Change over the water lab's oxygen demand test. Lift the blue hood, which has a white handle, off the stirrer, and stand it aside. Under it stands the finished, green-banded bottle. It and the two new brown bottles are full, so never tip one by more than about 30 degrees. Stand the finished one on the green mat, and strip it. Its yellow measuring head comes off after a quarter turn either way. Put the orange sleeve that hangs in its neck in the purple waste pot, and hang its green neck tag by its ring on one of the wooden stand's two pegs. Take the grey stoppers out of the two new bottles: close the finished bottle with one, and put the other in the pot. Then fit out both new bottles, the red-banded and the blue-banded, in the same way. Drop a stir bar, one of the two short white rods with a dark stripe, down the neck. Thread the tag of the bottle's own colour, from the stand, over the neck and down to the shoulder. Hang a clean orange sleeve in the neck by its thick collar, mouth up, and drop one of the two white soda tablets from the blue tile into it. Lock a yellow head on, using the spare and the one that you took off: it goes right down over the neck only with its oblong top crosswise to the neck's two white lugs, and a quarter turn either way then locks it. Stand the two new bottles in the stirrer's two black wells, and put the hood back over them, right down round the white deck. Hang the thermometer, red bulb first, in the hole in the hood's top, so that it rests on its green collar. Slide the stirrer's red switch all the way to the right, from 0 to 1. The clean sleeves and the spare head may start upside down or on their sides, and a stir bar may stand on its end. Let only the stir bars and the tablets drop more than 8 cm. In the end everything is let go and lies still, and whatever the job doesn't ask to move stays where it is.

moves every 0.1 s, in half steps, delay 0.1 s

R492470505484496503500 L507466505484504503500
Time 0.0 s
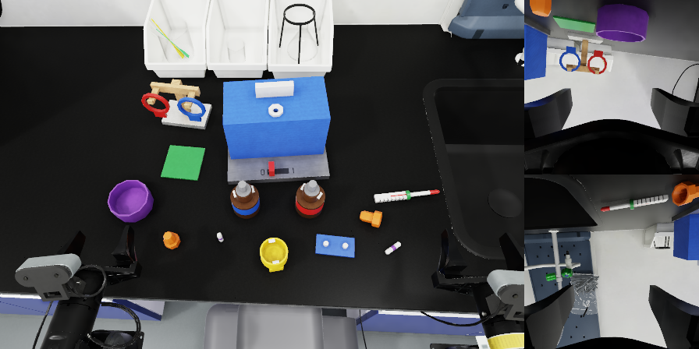C561 R579637299509518598401495510086 L426644307499526597401512496086

R485440509468492507500 L511432509470510507500
R481424516459492510500 L518420517459514510500
R482420522457494510500 L522430520453516510500
R487436529452498504500 L524452524449518511500
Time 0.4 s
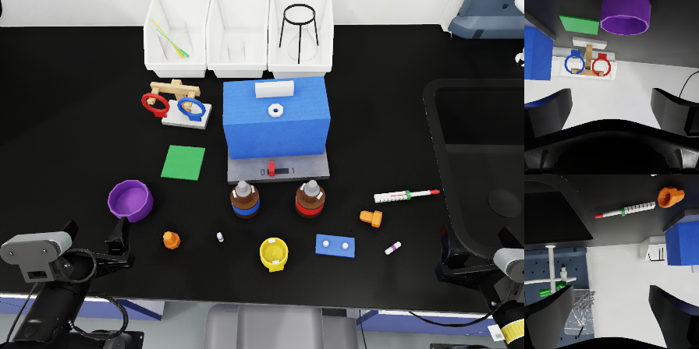C561 R577632300504537593401493507086 L427634309503541591400508499086

R489444533448502503500 L524462526447520513500
R487456537448508499500 L527478528447520513500
R488466541447512495500 L531490529447522511500
R499476530465512495500 L522500516462514505500
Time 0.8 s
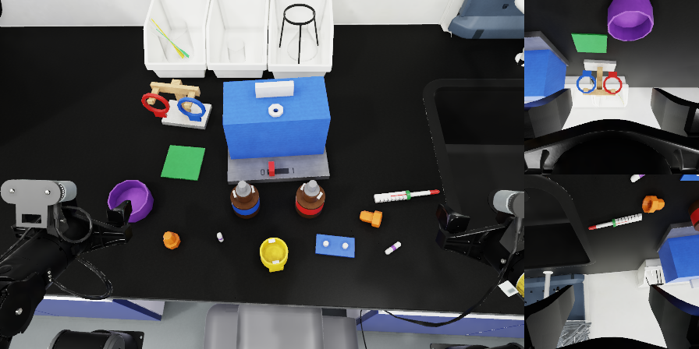C561 R573625306502564577401492509086 L431628314507565575400501508086

R507480515486508495500 L512504503480508502500
R508482503497504494500 L508504495492504499500
R510482501 L505502493
R510482501 L505502493
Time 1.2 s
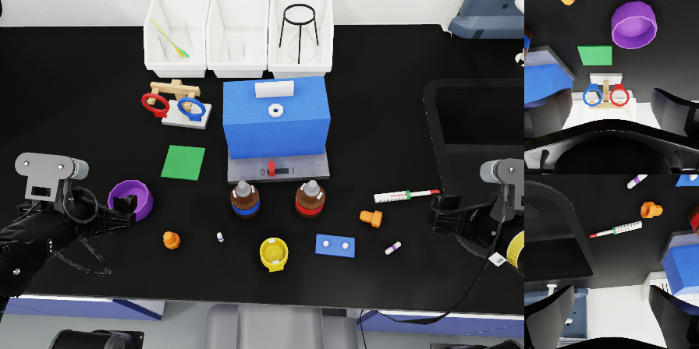C561 R572625308504573569401494513086 L433628315509573568401499513086

R512480503 L505500493
R512478503503502494500 L505500493
R512480503503502494500 L503500494
R512480503501502494500 L503500494
R512480503501502494500 L503500494
R512478503503502494500 L503500494
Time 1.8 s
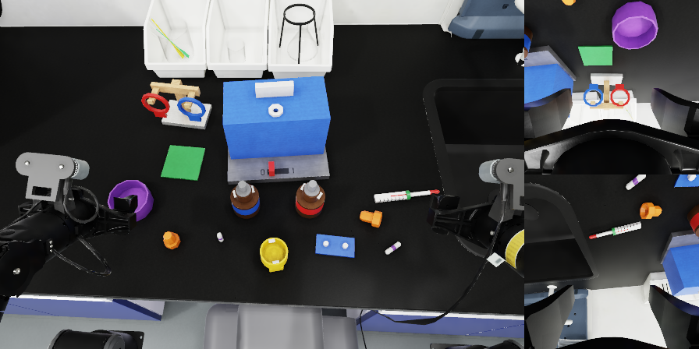C561 R572625308504573568401493513086 L433628315509573567401499513086

R512478501504502496500 L503500494
R512478501504502496500 L505500493
R512478501503502494500 L505500493
R512478501503500494500 L503500494
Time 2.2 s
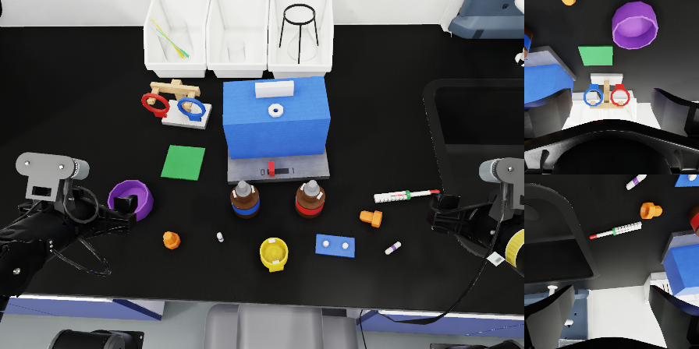C561 R572625308505573568401493514086 L433628315509573567401499513086

R510478501504500496500 L503500494
R512478501503502494500 L503500494
R510478501504502496500 L505500493
R510478501504502496500 L505500493
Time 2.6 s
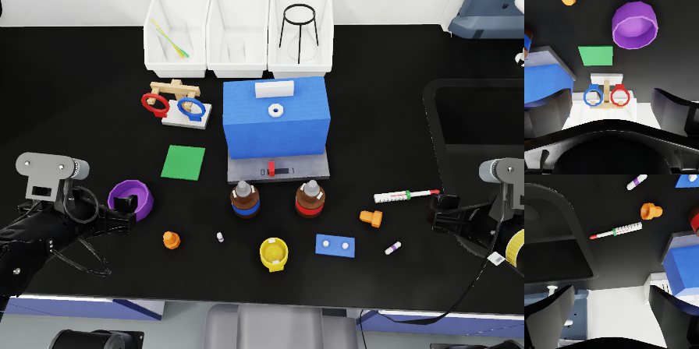C561 R572625308504573568401494513086 L433628315509573567401499513086

R512478501503502494500 L503500494
R512478501503502494500 L503500494
R510478501504502496500 L503500494
R510478501504502496500 L503500494
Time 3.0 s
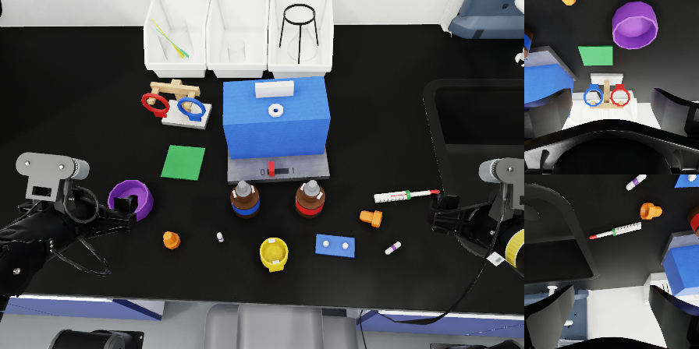C561 R572625308504573568401493514086 L433628315509573567401499514086

R512478501504502496500 L503500494
R512478501503502494500 L504500496
R512478501503500494500 L502500496
R510478501504500496500
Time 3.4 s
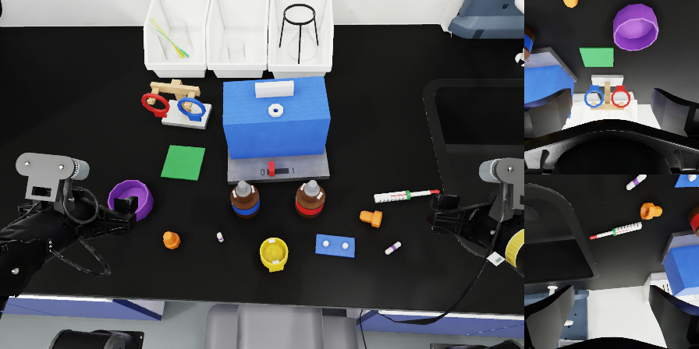C561 R572625308505573568401493514086 L433628315509574567401500514086

R510478501503500494500
R510478501504502496500
R510478503504502496500
R510478503504502496500
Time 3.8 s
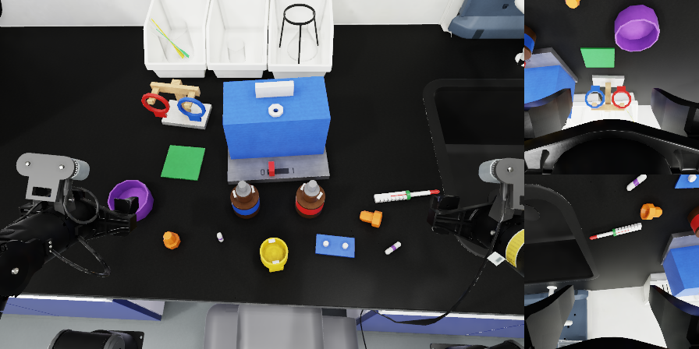C561 R572626308504573568401494513086 L433628315510574566401501514086

R510478503504502496500
R510478503504502496500
R510478503504502496500
R510478503504502496500
R510482501504502496500
R510490499
R506494499
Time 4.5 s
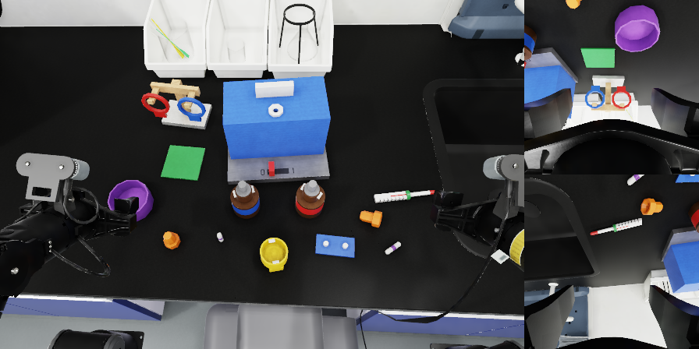C561 R573623309505572569401494514086 L433628315510574566401501514086

R504496500
R504496500
R504496500
R504496500
R496480526504500496500 L508484525502502500500
R489462553507502491500 L515466551506504499500
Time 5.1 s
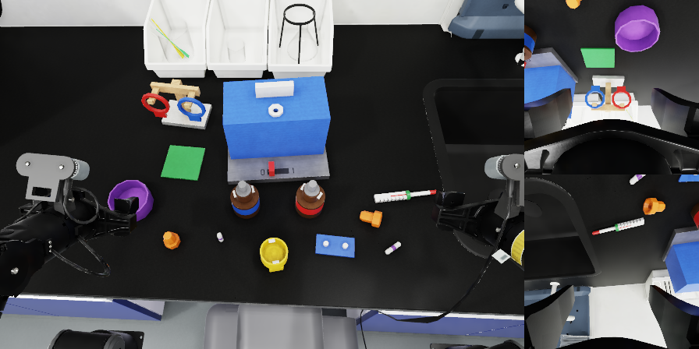C561 R573623309506572569401495514086 L433628315510574566401501514086

R474454589509504489500 L526452584506508499500
R464454610511506489500 L534446607506512499500
R471468581509506493500 L543458623504514500500
R486480541508504497500 L546470628500514500500
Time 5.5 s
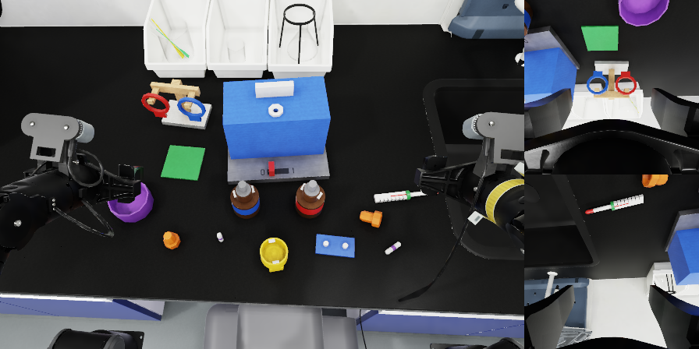C561 R569618322511571570401500516086 L437621328512574566401501517086

R499486510506502497500 L534486585500510500500
R504486500506500499500 L520490542
R504486500506500497500 L509490509
R504486500 L506488501
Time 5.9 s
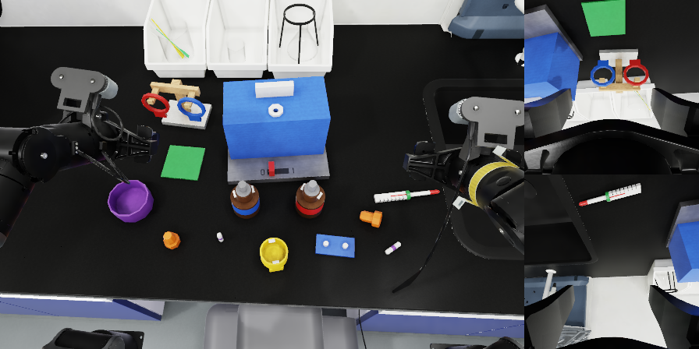C561 R567618326512570570402500518086 L441620341515576563402501522086

R504488498 L506488501
R504488498 L504488502
R504488498 L504488500
R506488497 L504488500
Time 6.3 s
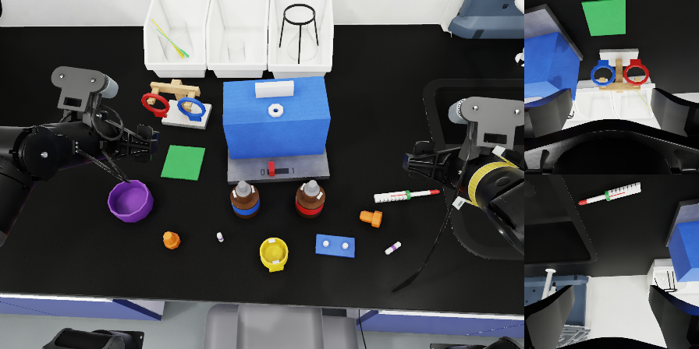C561 R567618326512570570402500518086 L441620341515576563402501522086

R506488497 L504488500
R506488497 L504488500
R506488497 L504488500
R506488497 L504488500
R506490497 L504488500
R504490498 L504488500
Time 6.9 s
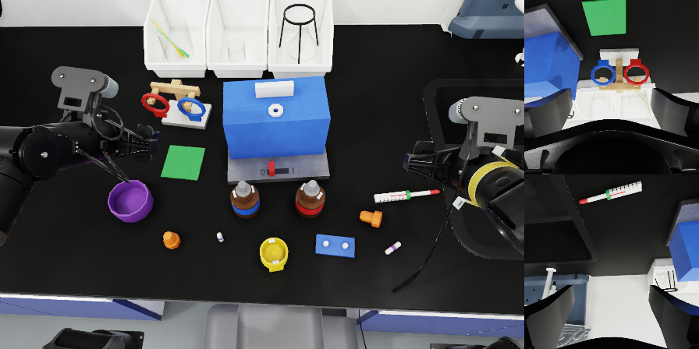C561 R567617326513570571402501517086 L441620341515576563402501522086

R502492498 L504490500
R502494498 L502492498
R502494498 L502492498
R502494498 L500492498
R502494498 L500494498
R502494498 L500494498
R502496496 L500494498
R502496496 L500494498
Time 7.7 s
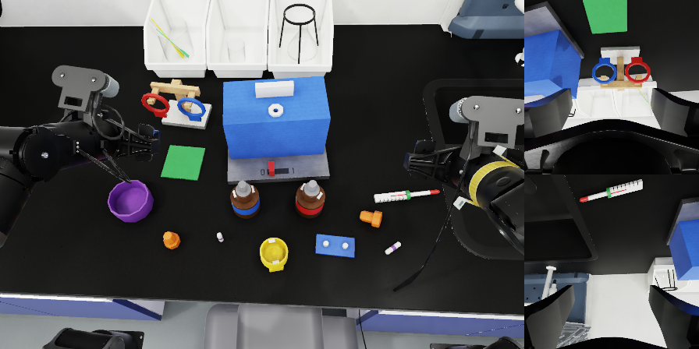C561 R567617326513569571401501517086 L442620342516575564403501523086

R502498498 L500494498
L500494500
hold
hold
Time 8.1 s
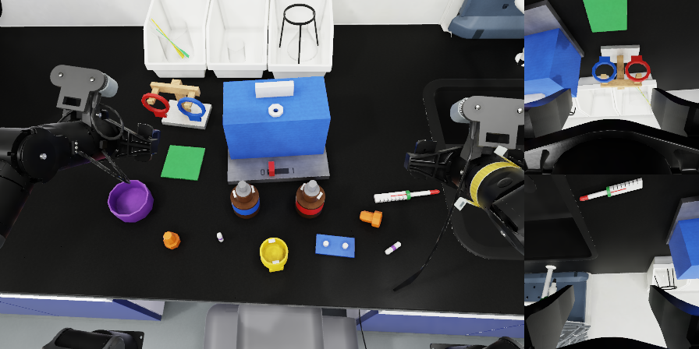C561 R567616326513569572401501517086 L442619341516575565403501523086

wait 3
R488494525502500498500 L510500527500502502500
R473488553506500495500 L521502556498506502500
R447478585511500493500 L529504578500508502500
R429474605515500491500 L529506582500508502500
R404476613521496492500 L530506572500506500500
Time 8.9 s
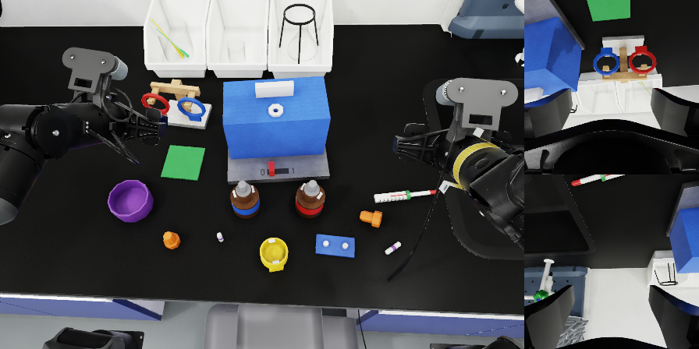C561 R563614334516566574402503518086 L445618350517574565403500525086

R388482612524494496500 L528504562502506500500
R420490573516494499500 L523506550
R461492536510498499500 L518508543500504500500
R495490509 L512506525
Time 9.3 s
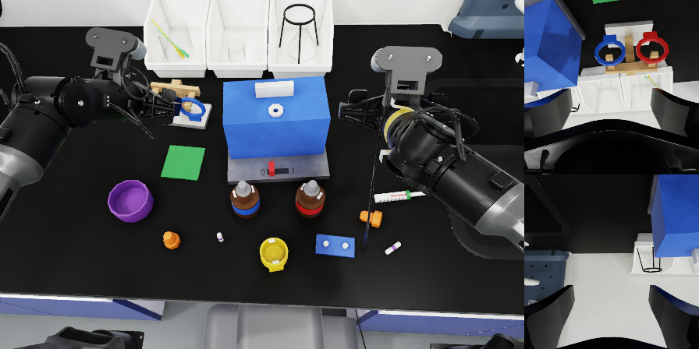C561 R547613350514559580401503515086 L449620360519574564404500528086

R504488500 L507500511
R506490499 L502496502
R506490497 L500494500
R508490497 L500494498
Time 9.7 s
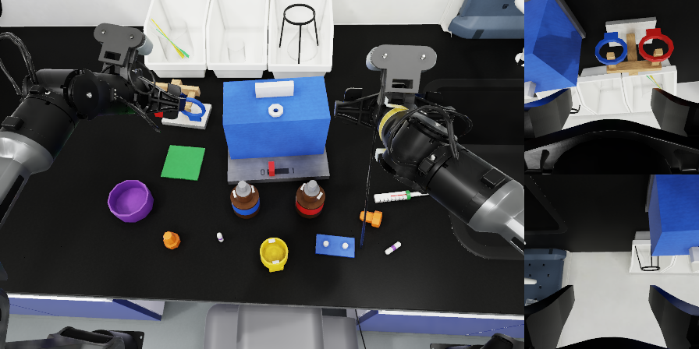C561 R546613351514558580401503515086 L450621363520575563404500529086

R508490497 L500494498
R508492497 L500496498
R508492497 L500496498
R508490499 L500496498
R508492497 L500496498
R508492497 L500496498
R508492497 L500496498
R508492497 L500496498
R483492514506498497500 L500496498
R458492530510496497500 L500496498
R426494547514494497500 L500496498
R405496557518492498500
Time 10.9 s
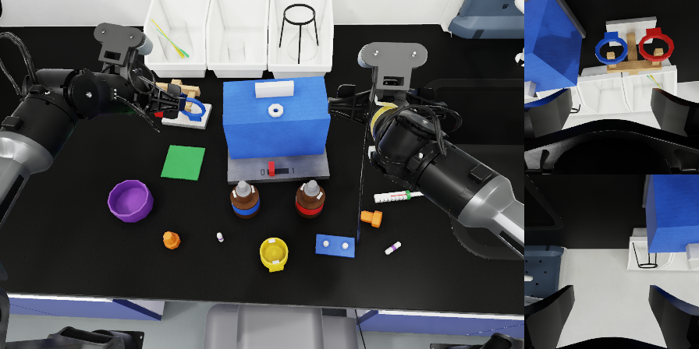C561 R542612354514555582401504514086 L450621363520575564404500529086

R431494540514494499500
R468490521508498501500
R498486504
R508484499
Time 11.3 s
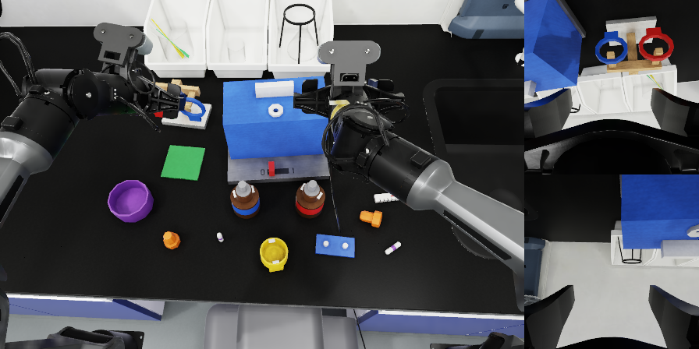C561 R530614360510551585401503510086 L450621363520575564404500529086

R510486497
R510486497
R510486497
R510486497
R510486497
R510486497
R510486497
R510488497
R508488497
R508490499
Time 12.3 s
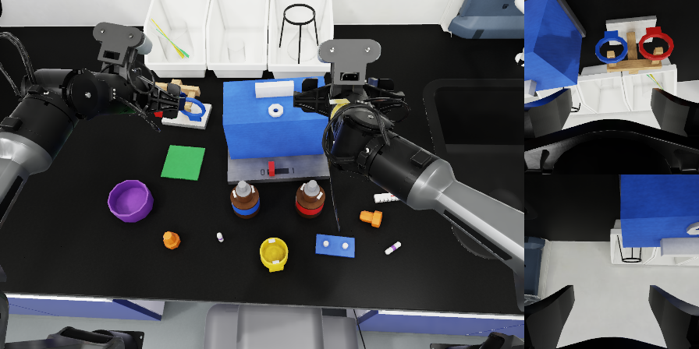C561 R530613360510551586401503510086 L450620363520574564404500529086

R508490499
R508490499
R508492497
R508492497
R508492497
R508492497
R508492497
R508492497
R506494499
R504496500
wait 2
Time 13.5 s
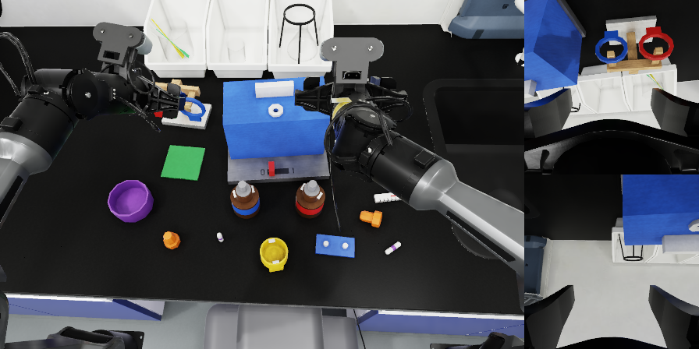C561 R531612360511550586401503511086 L450620363520574564404500529086

R473504512504496500500
R446508525508494501500
R407516536512490501500
R381526541514486501500
R381528535514484503500
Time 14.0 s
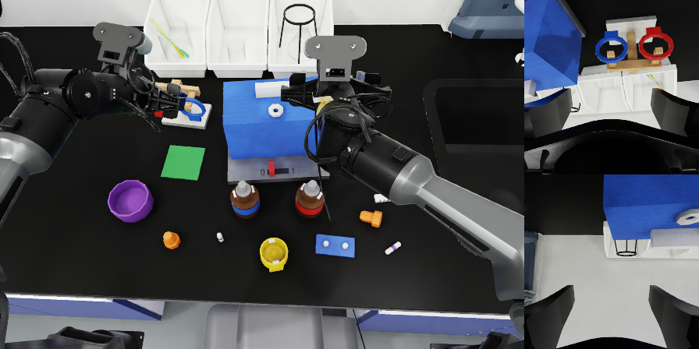C561 R523613364509546589400502509086 L450620363520574564404500529086

R390526526512484503500
R416524522510488503500
R434522520508490503500
R460522522504494502500
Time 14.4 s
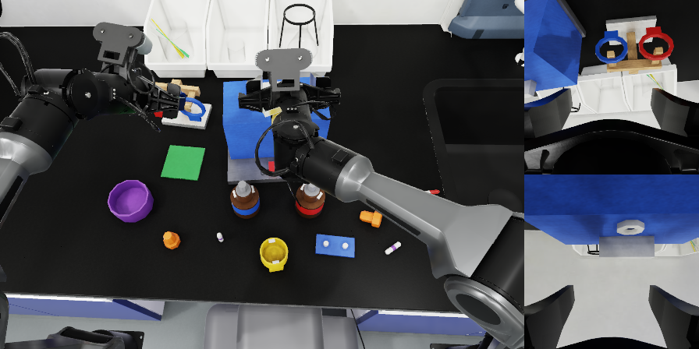C561 R505618368500540592400500500086 L450620363520574564404500529086

R478522524
R491512515
R501502510
R507494505
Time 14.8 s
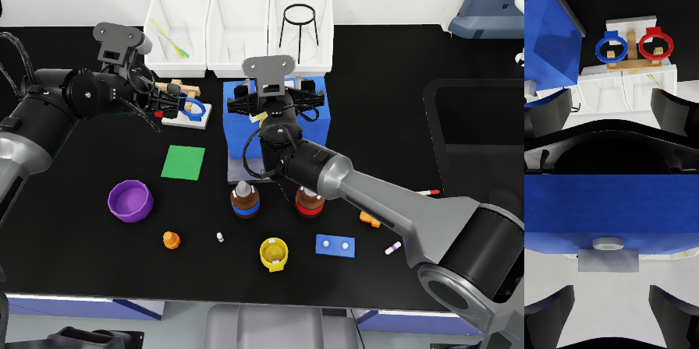C561 R500623371497540592400500497086 L450620363520574564404500529086

R506490503
R506490501
R506490501
R506492501
R508492501
R508492501
R508492501
R508492501
R508492501
R508492501
R506492501
R506494501
R504494500
R504494500
R504494500
R504494500
R504494500
R504494500
R504494500
R504494500
R502494500
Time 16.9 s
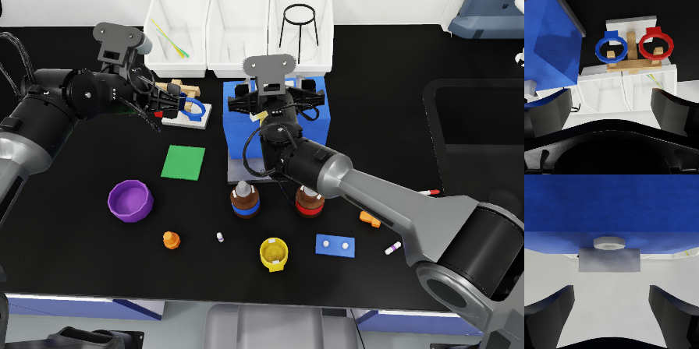C561 R500623372498540592400500497086 L450620363520574564404500529086

R502494500
R502496500
R502496500
R502496500
R502496500
R502496500
R502496500
R502496500
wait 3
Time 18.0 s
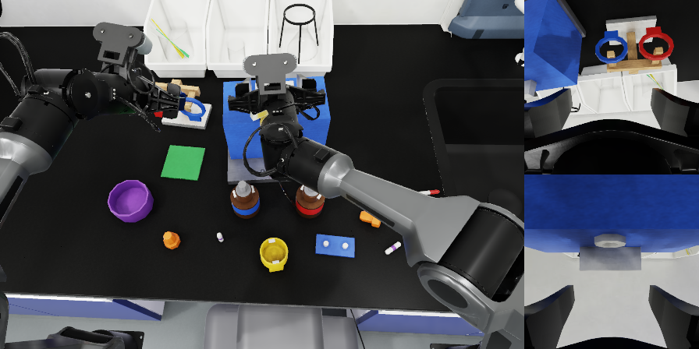C561 R501622372498539592400500498086 L450620363520574564404500529086

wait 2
R498518504
R497534506498500498500
R497540506
R497552508495500494500
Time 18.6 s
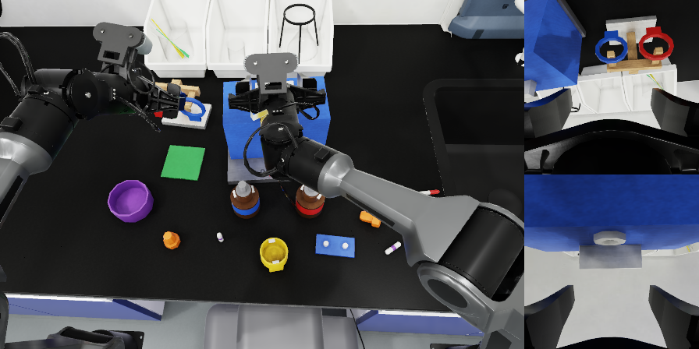C561 R501622372498538592400498499086 L450620363520574564404500529086

R499554508495498494500
R499546506496498496500
R499540508
R497536508
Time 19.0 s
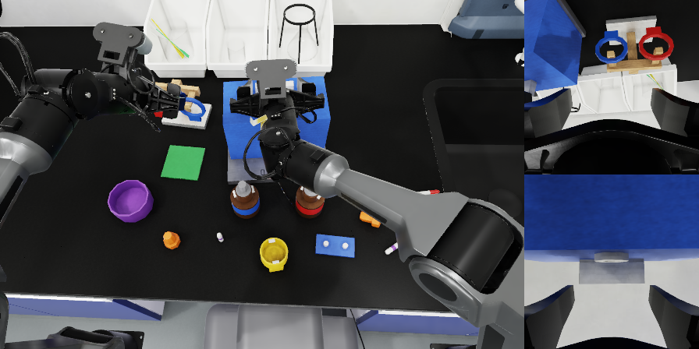C561 R501626374499539592400499499086 L450620363520574564404500529086

R497536510
R499532512
R497528514500500498500
R497520512
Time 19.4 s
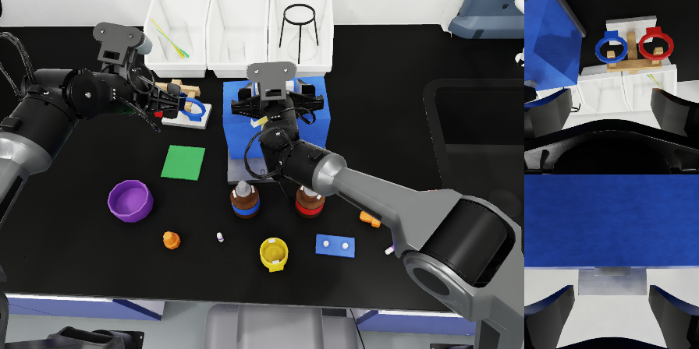C561 R501629375499539592400500499086 L450620363520574564404500529086

R497514508
R496512504
R498510502
R498512500
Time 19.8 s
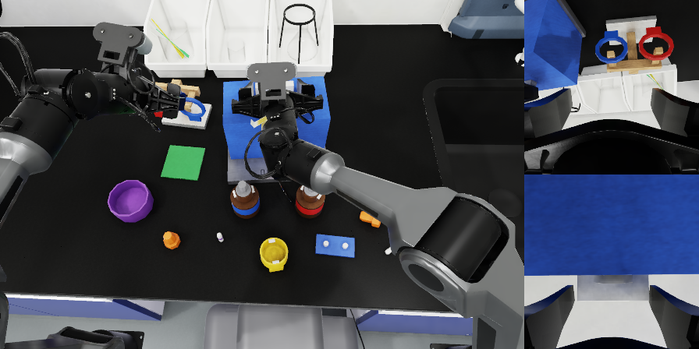C561 R501630377499538592400499499086 L450620363520574564404500529086

R498512500
R498512500
R498514500
R498512500
R498512500
R498514500
R498514500
R498512500
R498514500
R498514500
R498514500
R498514500
R498514500
R498512500
R498508500
R500504500
hold
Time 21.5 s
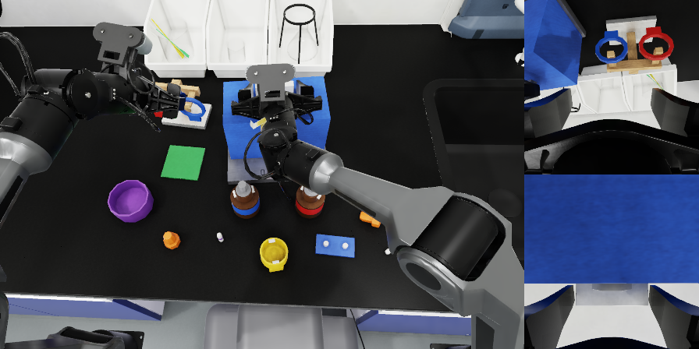C561 R501631377499539592400500499086 L450620363520574564404500529086

hold
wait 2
R500502500498500500460
R500502500500500502460
R500502500500500502460
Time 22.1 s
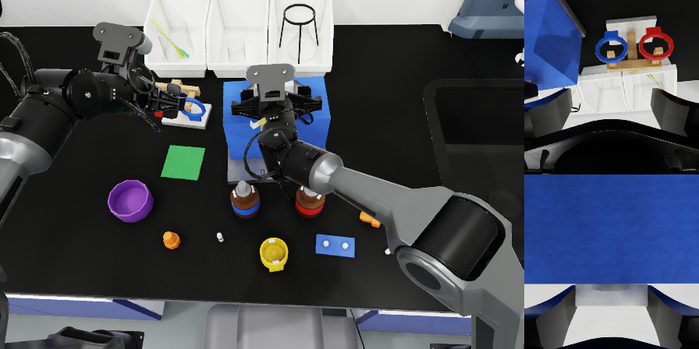C561 R501631377499539592400500499076 L450620363520574564404500529086

R500502498498500502460
R500502498498500500460
R504476498502500502490
R508450497
R506442495
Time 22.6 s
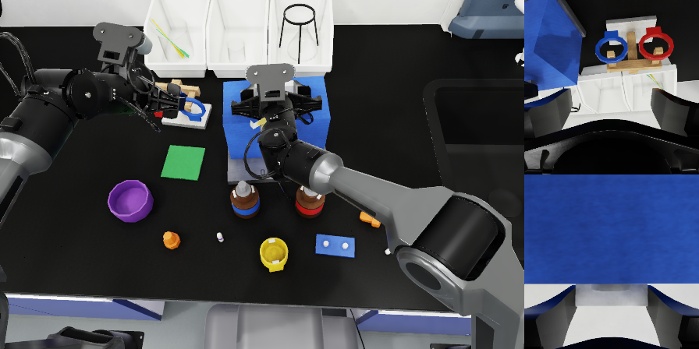C561 R501631377499539592400500499076 L450620363520574564404500529086

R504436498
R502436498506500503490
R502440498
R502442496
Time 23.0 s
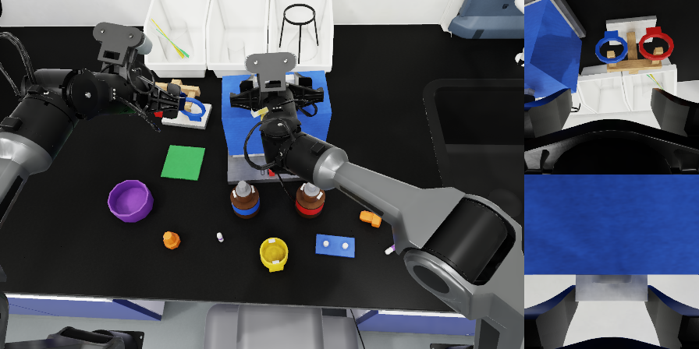C561 R501625377498538592400499498070 L450620363520574564404500529086

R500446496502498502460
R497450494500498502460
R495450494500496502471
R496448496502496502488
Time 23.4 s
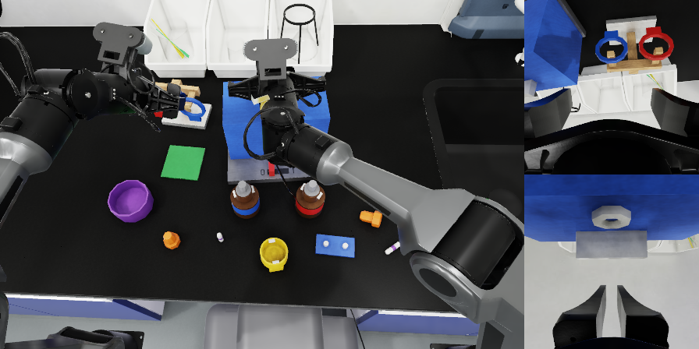C561 R501618377498538593400499498006 L450620363520574564404500529086

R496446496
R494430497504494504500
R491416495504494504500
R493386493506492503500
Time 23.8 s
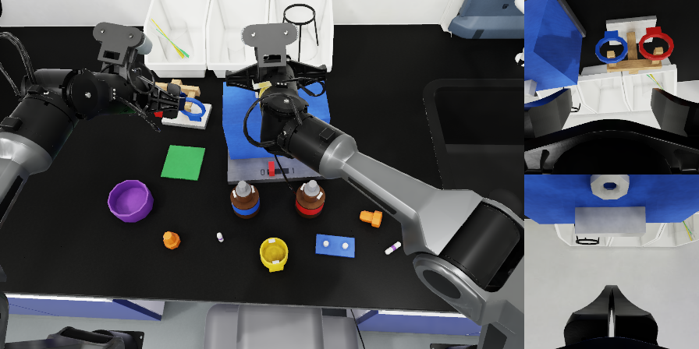C561 R501611377497537593400499498000 L450620363520574564404500529086

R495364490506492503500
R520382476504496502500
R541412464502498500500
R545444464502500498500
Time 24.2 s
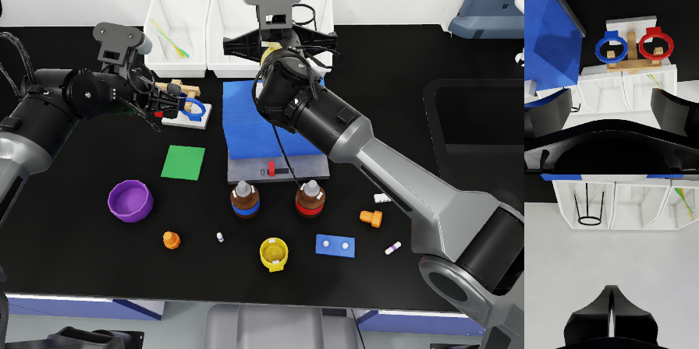C561 R504593375499536593400498499000 L450620363520574564404500529086

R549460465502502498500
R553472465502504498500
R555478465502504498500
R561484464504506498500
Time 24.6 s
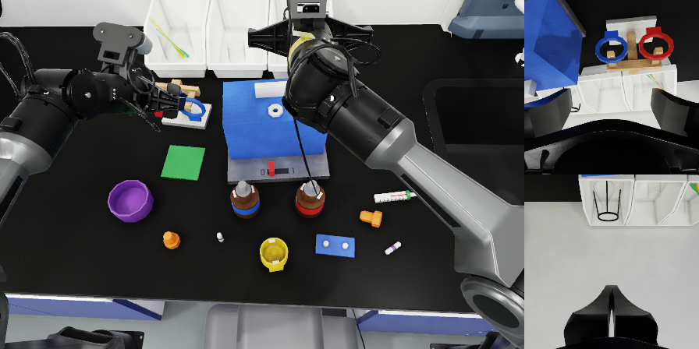C561 R515587369505537593400499505000 L450620363520574564404500529086

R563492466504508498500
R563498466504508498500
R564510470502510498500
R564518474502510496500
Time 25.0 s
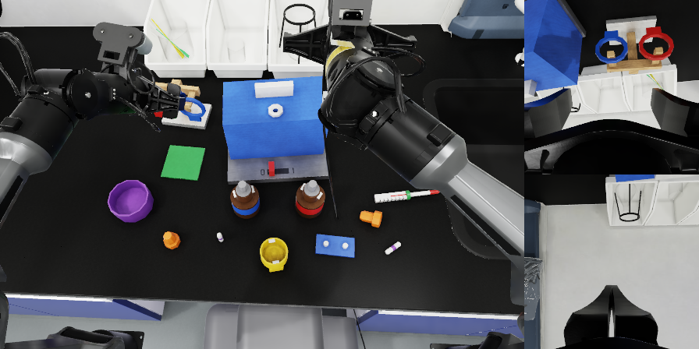C561 R528585362513537592401500514000 L450620363520574564404500529086

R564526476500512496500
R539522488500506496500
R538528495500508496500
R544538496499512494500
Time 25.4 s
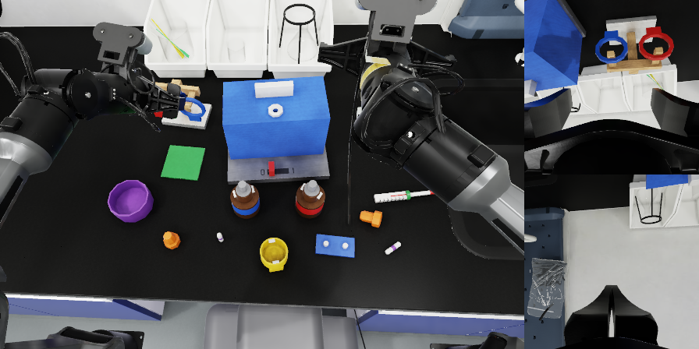C561 R540587356521538590403500523000 L450620363520574564404500529086

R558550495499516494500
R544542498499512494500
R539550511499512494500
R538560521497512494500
